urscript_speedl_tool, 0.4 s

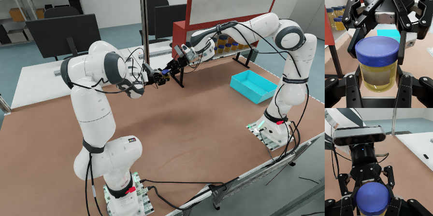R 20 615 996, -84 50 -20, -22 2 98, 56. L 32 654 998, 88 19 44, 45 -1 -89, 53. Camera 950, 0 69 73, 100 -1 0

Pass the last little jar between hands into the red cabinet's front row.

speedl(in_tool([0.002, 0.000, -0.001, 0.00, 0.00, 0.00]), a=5) # right
rq_move(210) # right
speedl(in_tool([-0.002, 0.001, 0.000, -0.01, 0.00, 0.00]), a=5) # left
rq_move(0) # left
